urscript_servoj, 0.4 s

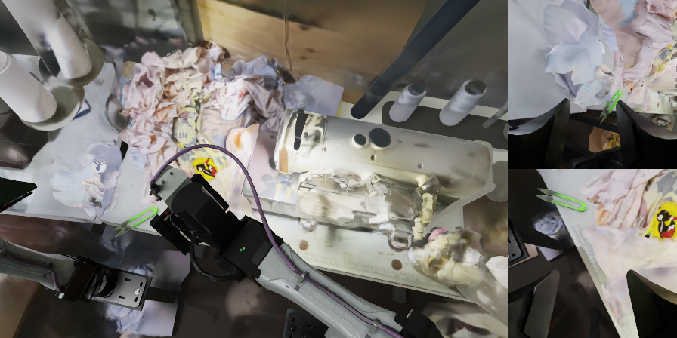R joints 65 80 63 -21 1 1, 165 83 190, 34 71 -62, 90 -44 -1, 74. L joints 82 107 73 -84 60 65, 162 487 130, 83 -35 -43, 12 -65 75, 50. Camera 7 -95 867, 39 9 -91, 21 -98 0
servoj([1.1369, 1.3941, 1.0967, -0.3716, 0.0090, 0.0213]) # right
rq_move(37) # right
servoj([1.4336, 1.8630, 1.2661, -1.4636, 1.0528, 1.1362]) # left
rq_move(107) # left

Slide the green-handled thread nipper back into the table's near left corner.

servoj([1.1019, 1.3006, 1.0262, -0.4508, -0.0377, -0.0284]) # right
rq_move(36) # right
